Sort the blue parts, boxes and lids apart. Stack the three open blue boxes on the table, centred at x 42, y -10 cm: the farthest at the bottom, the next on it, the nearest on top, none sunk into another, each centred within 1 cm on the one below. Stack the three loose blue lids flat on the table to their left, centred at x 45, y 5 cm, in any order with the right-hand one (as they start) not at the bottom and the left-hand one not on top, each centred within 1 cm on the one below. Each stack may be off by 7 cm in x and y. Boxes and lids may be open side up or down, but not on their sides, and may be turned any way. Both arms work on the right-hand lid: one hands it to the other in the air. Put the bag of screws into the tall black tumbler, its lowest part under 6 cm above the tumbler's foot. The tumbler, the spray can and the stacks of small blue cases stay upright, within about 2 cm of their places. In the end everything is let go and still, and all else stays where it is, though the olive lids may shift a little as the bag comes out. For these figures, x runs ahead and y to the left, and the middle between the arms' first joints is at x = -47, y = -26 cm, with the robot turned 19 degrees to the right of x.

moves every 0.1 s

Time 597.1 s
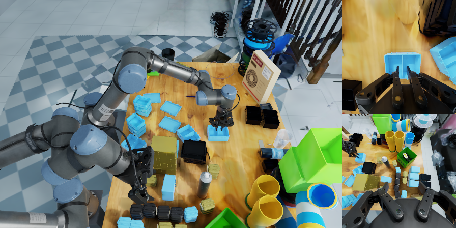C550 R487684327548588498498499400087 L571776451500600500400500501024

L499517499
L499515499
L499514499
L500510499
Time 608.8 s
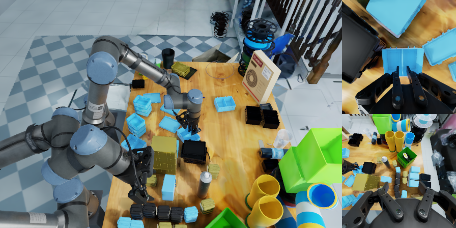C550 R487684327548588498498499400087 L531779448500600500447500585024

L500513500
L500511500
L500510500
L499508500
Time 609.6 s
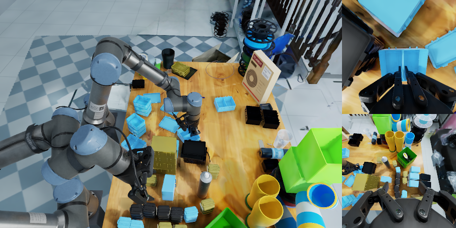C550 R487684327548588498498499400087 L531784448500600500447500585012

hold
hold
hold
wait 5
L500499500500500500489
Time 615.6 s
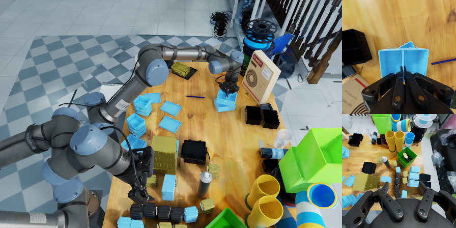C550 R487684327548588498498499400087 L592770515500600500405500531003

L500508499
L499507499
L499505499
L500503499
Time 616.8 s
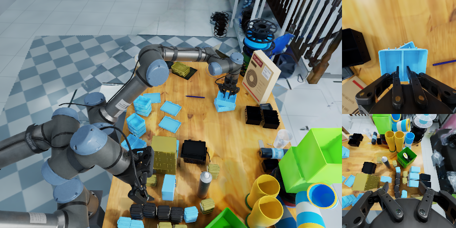C550 R487684327548588498498499400087 L592772515500600500405500531024

L500488500
L501483500
L501480501
L501480500
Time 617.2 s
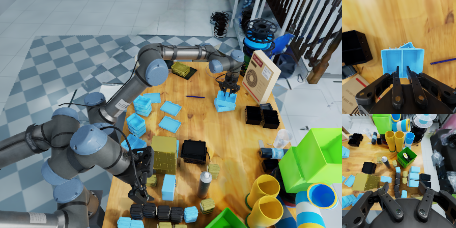C550 R487684327548588498498499400087 L592767515500600500405500531024

L500480500
L501480500
L500480500
L501480501
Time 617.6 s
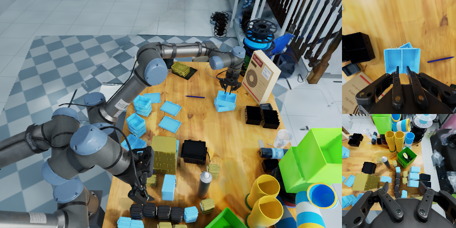C550 R487684327548588498498499400087 L592761515500600500405500531024

L500485501
L501491501
L500496500
L500497500
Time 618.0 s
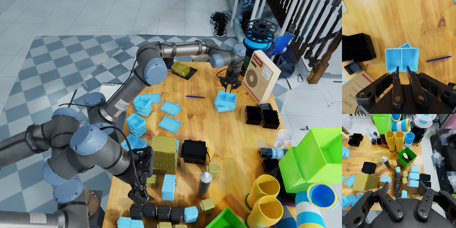C550 R487684327548588498498499400087 L592759515500600500405500531024

L500498500
L500498500
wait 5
L499498498
L494493489
L487486476500502500500
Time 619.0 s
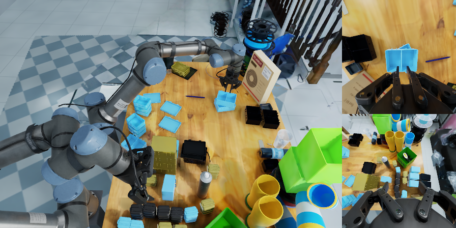C550 R487684327548588498498499400087 L591757513500600500405500531024

L478479461
L470474450500504500500
L460470440500504500500
L450468433500505500500
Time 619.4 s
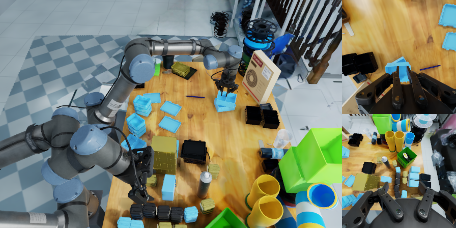C550 R487684327548588498498499400087 L579748494500600500406500535024

L438469427500505500500
L427472425500505500500
L416475424500506500500
L407481427500506500500
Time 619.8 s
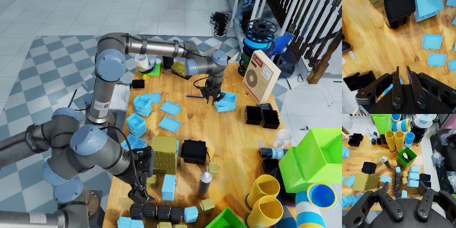C550 R487684327548588498498499400087 L552738467500600500409500541024

L399488430500506500500
L392497436500506500500
L389505443500506500500
L388513452500506500500
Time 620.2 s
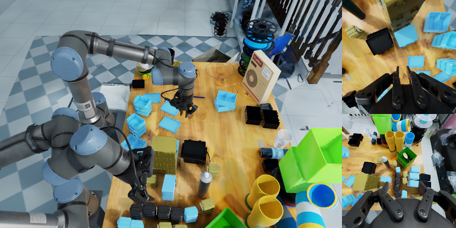C550 R487684327548588498498499400087 L513737445500600500412500548024

L390520460500506500500
L394526468500506500500
L402531475500505500500
L411533481500505500500
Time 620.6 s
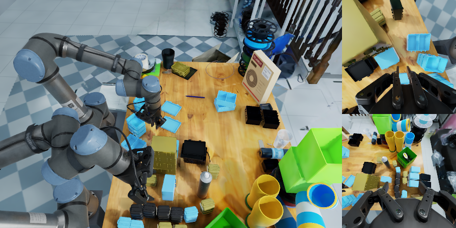C550 R487684327548588498498499400087 L475746433500600500416500554024

L421534487500504500500
L433532492500504500500
L447528495
L462521497500502500500
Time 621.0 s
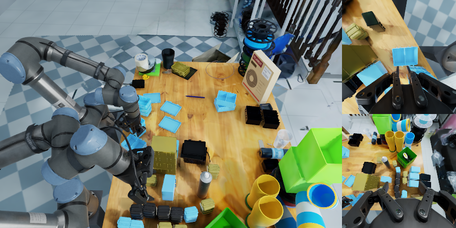C550 R487684327548588498498499400087 L452757430500600500418500558024

L477513499
L490506500
L497502500
hold
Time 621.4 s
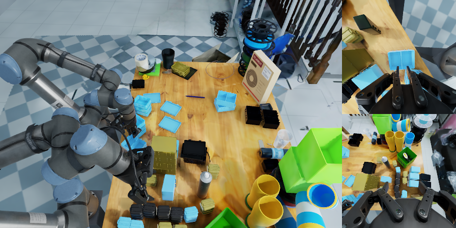C550 R487684327548588498498499400087 L448760430500600500419500558024

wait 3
L500506500
L500512499500498500500
L499517499
L499517498500497500500
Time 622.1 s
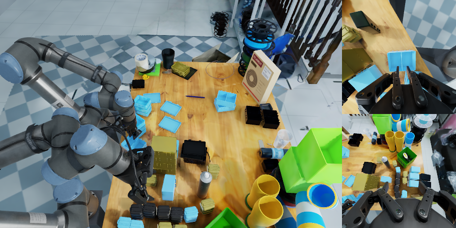C550 R487684327548588498498499400087 L448764429500600500418500557024

L499517499500497500500
L499517499500497500500
L499517499500497500500
L499512499
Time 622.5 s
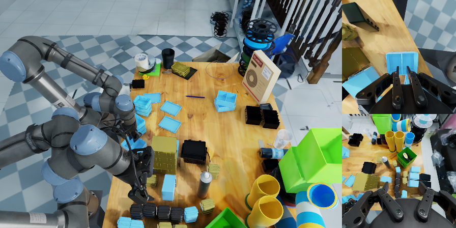C550 R487684327548588498498499400087 L447770429500600500416500554024

L500512499
L500513500
L500517500
L499517500
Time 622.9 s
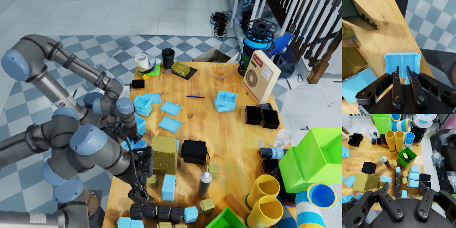C550 R487684327548588498498499400087 L447775429501600500415500553024

L500517500
L500517500
L500517500
L500513500
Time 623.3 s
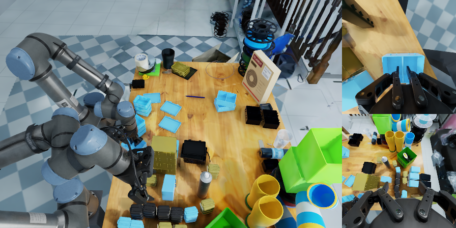C550 R487684327548588498498499400087 L447780429501600500415500553024

L500510500
L500508500
L499507500
L500505500
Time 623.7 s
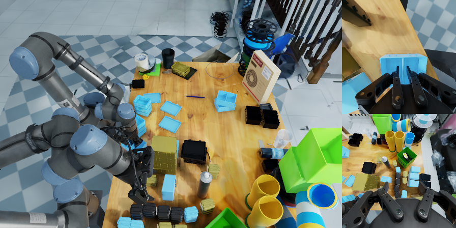C550 R487684327548588498498499400087 L447783429500600500415500553024

L500502500500500501487
L500502500500500501487
L500500500500500500487
hold
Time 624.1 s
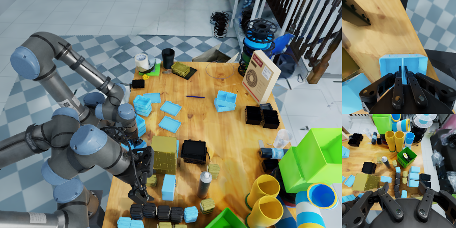C550 R487684327548588498498499400087 L447784429500600500415500553011

hold
hold
hold
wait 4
L500500500500500500489
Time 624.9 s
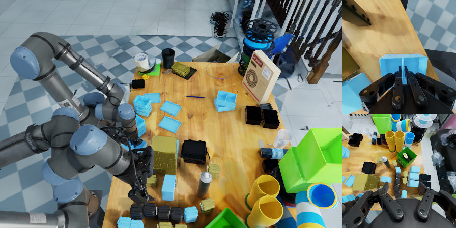C550 R487684327548588498498499400087 L447784429500600500415500553011

L500500500500500500489
L500499500500500500490
hold
L500496500
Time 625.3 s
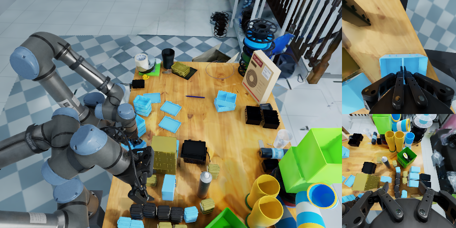C550 R487684327548588498498499400087 L447784429500600500415500553003

L501493500
L501488500
L500485500
L500483500
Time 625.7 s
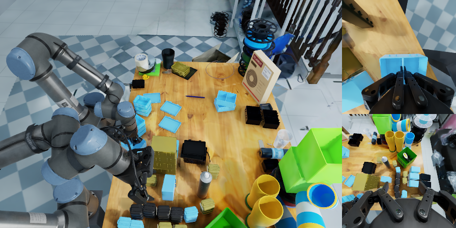C550 R487684327548588498498499400087 L447779429500600500415500553003

L500483500
L501483500
L501483500
L501487500
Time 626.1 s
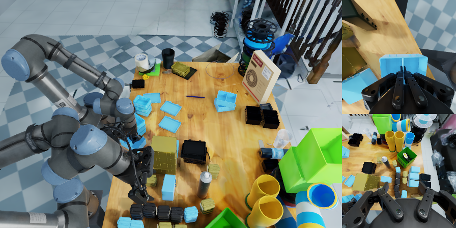C550 R487684327548588498498499400087 L447774429500600500415500553003

L500488500
L500487500
L500483500
L501482500
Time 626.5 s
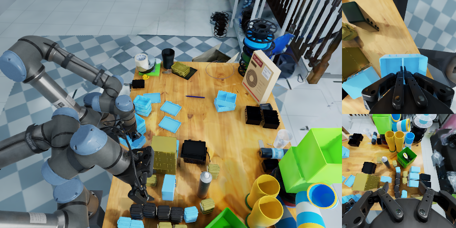C550 R487684327548588498498499400087 L447769429500600500415500553003

L500483500
L501483500
L500488500
L500487500
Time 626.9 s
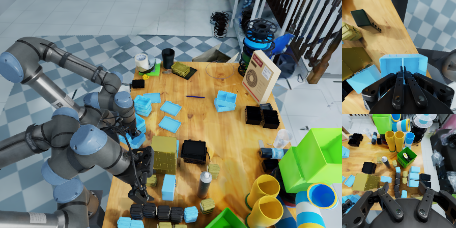C550 R487684327548588498498499400087 L447763429500600500415500553003

L500487500
L500483500
L500483500
L500482500
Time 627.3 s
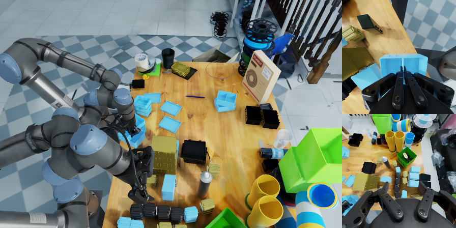C550 R487684327548588498498499400087 L447758429500600500415500553003

L501483500
L500488500
L500488500
L500486500
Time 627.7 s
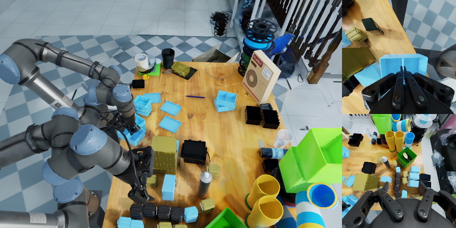C550 R487684327548588498498499400087 L447753429500600500415500553003

L501482500
L500483500
L500483500
L500483500
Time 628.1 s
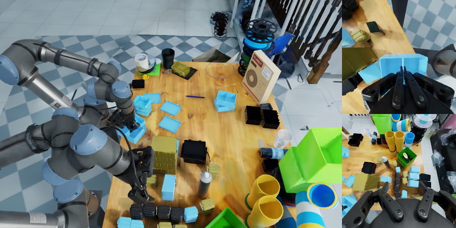C550 R487684327548588498498499400087 L447747429500600500415500553003

L500487500
L500494501
hold
hold
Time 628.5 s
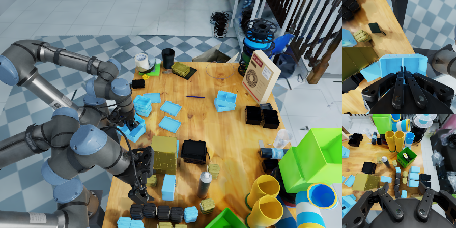C550 R487684327548588498498499400087 L447745429500600500415500553003

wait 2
L502499500500499500498
L509495500500496500498
L520488501500491500498
L532482502500486500498
L543477504500481500498
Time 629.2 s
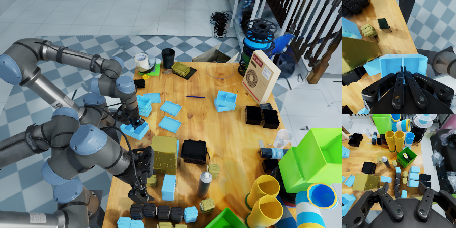C550 R487684327548588498498499400087 L455740429500600500410500543003

L553475506500477500498
L563473509500474500498
L572473512500471501498
L581475516500468501498
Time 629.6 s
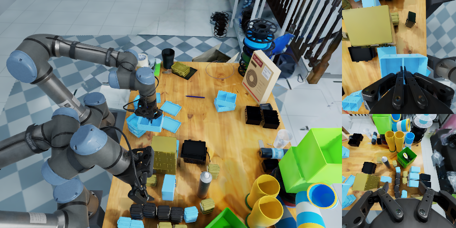C550 R487684327548588498498499400087 L478731433500600500401500511003

L588478521500465500498
L593483527500463500498
L597487534500462500498
L599494541500461500498
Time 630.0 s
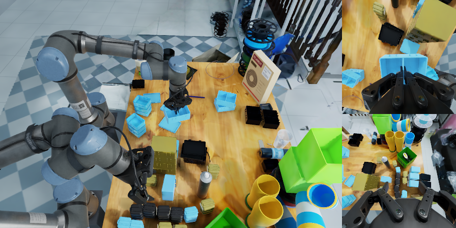C550 R487684327548588498498499400087 L512724443500600500406500465003

L598500546500461500498
L597508552500460500498
L594514557500461500498
L588522561500461500498
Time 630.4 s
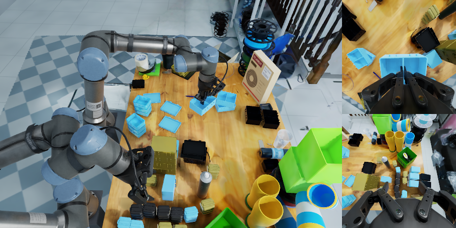C550 R487684327548588498498499400087 L547727462500600500434500425003

L582526564500462500498
L574531565500464500498
L566534565500466500498
L557536563500469500498
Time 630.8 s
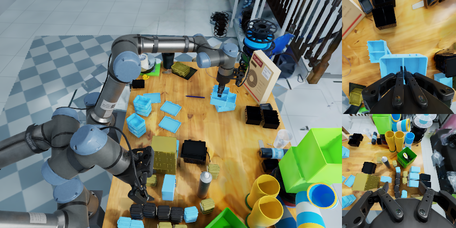C550 R487684327548588498498499400087 L573738486500600500473500404003

L549535559500471500498
L540534553500475500498
L532532546499478501498
L524527538499482500498
